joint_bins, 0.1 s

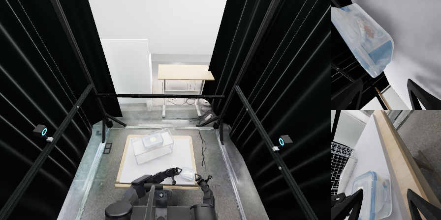R joints 5 15 -13 -66 -66 19 30, 391 -336 51, 85 28 -45, -21 -59 -78, 64. L joints 35 4 -78 34 -81 13 9, 448 -159 44, 39 -79 -47, 20 57 -80, 66. Camera -80 -1 1412, 71 -1 -71, 0 -100 2

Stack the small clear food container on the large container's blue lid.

127 125 129 126 130 125 127 163 128 131 128 125 128 128 127 167
